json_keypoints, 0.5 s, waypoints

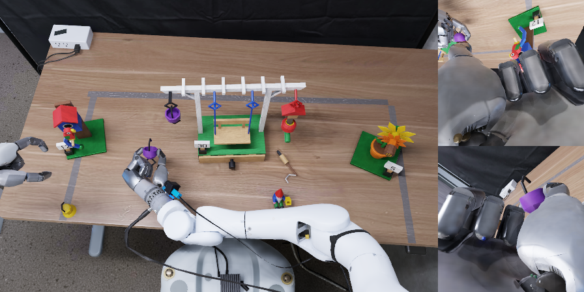R 488 249 120, 100 -8 -3, -8 -100 4, 37, tips -48 -143 236, -46 -189 237, -20 -146 137, 1 -146 132, 19 -154 122. L 369 470 276, 17 -51 -85, 93 37 -4, 58, tips -41 137 235, -40 205 236, -8 146 136, 12 148 130, 31 153 121. Camera 26 25 1133, 43 2 -90, 5 -100 0
{"right": {"points": [368.9, 259.0, 123.2, 490.8, 277.6, 118.8, 486.0, 220.4, 121.0], "thumb": [-48.0, -142.8, 236.0], "index": [-45.9, -189.3, 236.6], "middle": [-20.3, -145.7, 137.1], "ring": [0.6, -146.2, 131.6], "little": [19.5, -153.7, 122.0]}, "left": {"points": [349.5, 530.6, 377.9, 405.4, 484.2, 274.8, 333.3, 455.6, 277.8], "thumb": [-41.1, 136.5, 235.1], "index": [-39.9, 205.0, 236.0], "middle": [-7.8, 146.1, 136.2], "ring": [12.4, 147.9, 130.5], "little": [31.0, 153.5, 120.7]}}

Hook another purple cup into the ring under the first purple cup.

{"right": {"points": [396.7, 223.3, 92.7, 506.6, 218.3, 141.6, 503.7, 198.5, 142.1]}, "left": {"points": [349.5, 530.8, 377.9, 406.5, 484.8, 274.7, 332.2, 455.3, 277.9], "thumb": [-40.9, 137.0, 235.1], "index": [-39.6, 204.2, 236.0], "middle": [-7.9, 146.2, 136.1], "ring": [12.5, 147.8, 130.6]}}
